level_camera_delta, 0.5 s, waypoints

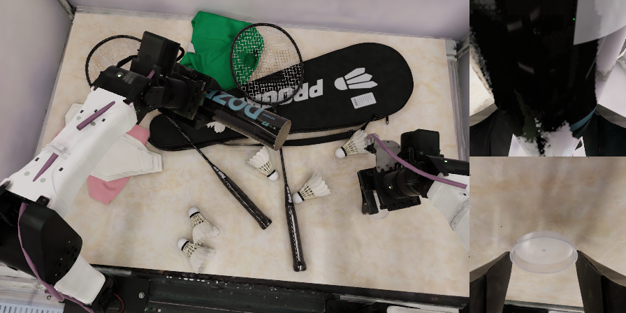R 359 748 72, -2 100 3, 98 2 19, 65. L -45 629 289, 44 84 32, 35 -49 80, 62. Camera 771, 0 97 25, 100 0 0

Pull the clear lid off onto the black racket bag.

R504506496497503497518 L500500500500500500459
